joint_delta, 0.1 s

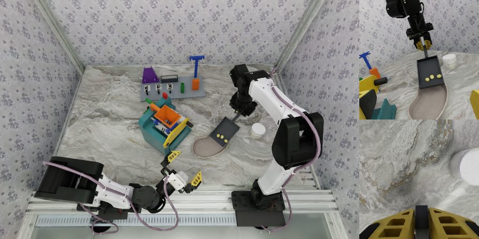R joints 12 100 83 -66 12 57, 346 -267 135, 14 -19 -97, -72 -69 3, 11. L joints -97 90 15 79 -51 17, 98 -29 185, 71 -70 4, -67 -70 -24, 89. Camera -112 -3 855, 50 1 -86, 0 -100 -1

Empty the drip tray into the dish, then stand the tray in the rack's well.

R550454459537586560489 L500500500500500500501
